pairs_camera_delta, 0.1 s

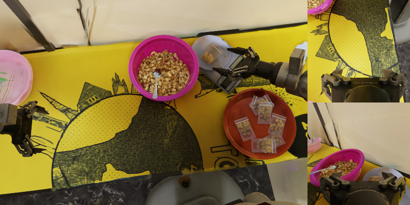R 221 -148 817, -79 -34 52, 58 -69 43, 102. L -309 85 715, 26 24 94, 3 97 -26, 102. Camera 868, -1 -29 -96

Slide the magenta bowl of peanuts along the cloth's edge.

R: position x=-46 y=-34 z=+16 rotation rx=-5.1 ry=-3.4 rz=-9.4 | L: position x=+0 y=+0 z=+0
